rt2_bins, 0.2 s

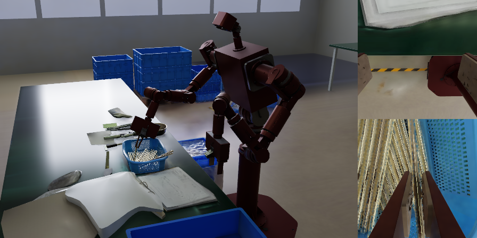R 584 -31 70, 47 17 -87, 86 -30 41, 7. L 342 412 118, 1 -3 -100, 1 -100 3, 74. Camera 969 1680 853, -32 -88 -34, -94 34 0

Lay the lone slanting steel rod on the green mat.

0 121 123 136 123 129 125 255 128 128 128 128 128 128 1
